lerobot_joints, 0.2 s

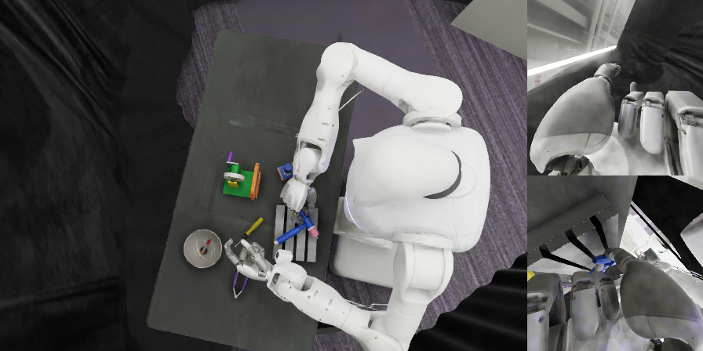R joints 86 -30 -25 106 -84 -8 -7, 272 95 84, -31 41 -85, -80 -60 0, 13, tips -46 -78 195, -46 -99 193, -28 -72 101, -7 -73 95, 13 -82 86. L joints 7 -50 71 103 -11 -2 10, 476 218 239, 47 -74 49, 77 7 -63, 37, tips -50 67 196, -48 114 196, -26 75 101, -7 77 96, 12 80 85. Camera 393 244 1402, 3 -20 -98, -99 -14 0
{"right_j1.pos": 85.7, "right_j2.pos": -30.2, "right_j3.pos": -24.6, "right_j4.pos": 105.7, "right_j5.pos": -83.7, "right_j6.pos": -7.6, "right_j7.pos": -7.0, "right_grip.pos": 13, "right_thumb_x.pos": -46.4, "right_thumb_y.pos": -78.3, "right_thumb_z.pos": 194.9, "right_index_x.pos": -46.1, "right_index_y.pos": -99.4, "right_index_z.pos": 192.9, "right_middle_x.pos": -27.9, "right_middle_y.pos": -71.9, "right_middle_z.pos": 101.2, "right_ring_x.pos": -7.1, "right_ring_y.pos": -72.9, "right_ring_z.pos": 95.0, "right_little_x.pos": 13.4, "right_little_y.pos": -81.5, "right_little_z.pos": 86.3, "left_j1.pos": 7.3, "left_j2.pos": -50.2, "left_j3.pos": 70.6, "left_j4.pos": 102.6, "left_j5.pos": -11.4, "left_j6.pos": -1.9, "left_j7.pos": 10.2, "left_grip.pos": 39, "left_thumb_x.pos": -49.8, "left_thumb_y.pos": 67.2, "left_thumb_z.pos": 196.4, "left_index_x.pos": -48.0, "left_index_y.pos": 113.7, "left_index_z.pos": 196.3, "left_middle_x.pos": -25.8, "left_middle_y.pos": 75.1, "left_middle_z.pos": 101.0, "left_ring_x.pos": -6.8, "left_ring_y.pos": 77.5, "left_ring_z.pos": 96.2, "left_little_x.pos": 12.5, "left_little_y.pos": 80.1, "left_little_z.pos": 85.5}

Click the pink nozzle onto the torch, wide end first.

{"right_j1.pos": 85.1, "right_j2.pos": -29.7, "right_j3.pos": -24.8, "right_j4.pos": 104.8, "right_j5.pos": -84.2, "right_j6.pos": -8.1, "right_j7.pos": -6.7, "right_grip.pos": 0, "right_thumb_x.pos": -46.5, "right_thumb_y.pos": -78.0, "right_thumb_z.pos": 195.1, "right_index_x.pos": -45.8, "right_index_y.pos": -98.8, "right_index_z.pos": 192.6, "right_middle_x.pos": -28.0, "right_middle_y.pos": -72.0, "right_middle_z.pos": 101.2, "right_ring_x.pos": -7.2, "right_ring_y.pos": -73.0, "right_ring_z.pos": 95.0, "right_little_x.pos": 13.4, "right_little_y.pos": -81.5, "right_little_z.pos": 86.3, "left_j1.pos": 7.3, "left_j2.pos": -50.2, "left_j3.pos": 70.6, "left_j4.pos": 102.6, "left_j5.pos": -11.4, "left_j6.pos": -1.9, "left_j7.pos": 10.2, "left_grip.pos": 42, "left_thumb_x.pos": -49.6, "left_thumb_y.pos": 67.7, "left_thumb_z.pos": 196.3, "left_index_x.pos": -47.9, "left_index_y.pos": 113.2, "left_index_z.pos": 196.2, "left_middle_x.pos": -25.8, "left_middle_y.pos": 75.1, "left_middle_z.pos": 101.1, "left_ring_x.pos": -6.8, "left_ring_y.pos": 77.4, "left_ring_z.pos": 96.2, "left_little_x.pos": 12.5, "left_little_y.pos": 80.1, "left_little_z.pos": 85.4}
